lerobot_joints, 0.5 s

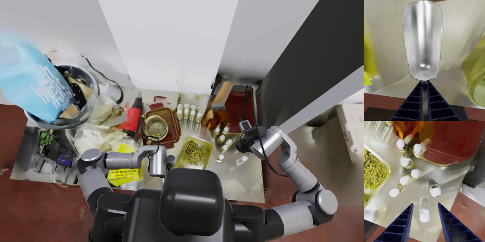R joints -32 -71 16 -125 -73 92 -67, 342 -279 192, 23 11 -97, 42 -91 0, 46. L joints -44 44 -63 -127 51 96 -8, 196 106 48, -1 1 -100, 21 -98 -1, 10. Camera 72 4 1293, 31 2 -95, 9 -100 1
{"right_j1.pos": -31.9, "right_j2.pos": -71.2, "right_j3.pos": 16.3, "right_j4.pos": -124.5, "right_j5.pos": -73.4, "right_j6.pos": 91.9, "right_j7.pos": -66.5, "right_grip.pos": 44, "left_j1.pos": -44.2, "left_j2.pos": 43.6, "left_j3.pos": -63.4, "left_j4.pos": -127.0, "left_j5.pos": 51.5, "left_j6.pos": 96.2, "left_j7.pos": -7.6, "left_grip.pos": 10}

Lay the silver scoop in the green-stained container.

{"right_j1.pos": -31.9, "right_j2.pos": -71.2, "right_j3.pos": 16.3, "right_j4.pos": -124.5, "right_j5.pos": -73.4, "right_j6.pos": 91.9, "right_j7.pos": -66.5, "right_grip.pos": 45, "left_j1.pos": -64.5, "left_j2.pos": 26.5, "left_j3.pos": -61.8, "left_j4.pos": -112.5, "left_j5.pos": 63.9, "left_j6.pos": 101.8, "left_j7.pos": -12.0, "left_grip.pos": 0}
